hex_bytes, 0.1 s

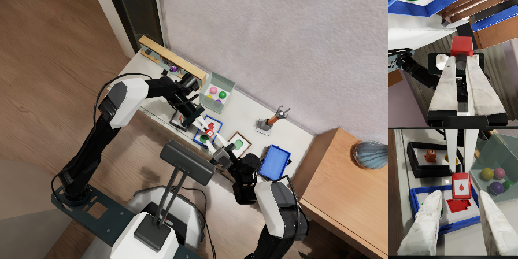R 76 779 162, -53 22 82, 73 -36 58, 41. L 40 778 210, 66 48 -58, 75 -34 56, 13. Camera 888, 0 97 25, 100 0 0

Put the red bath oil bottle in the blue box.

80280A85C8047FC7F89A8800800800800800800FFF
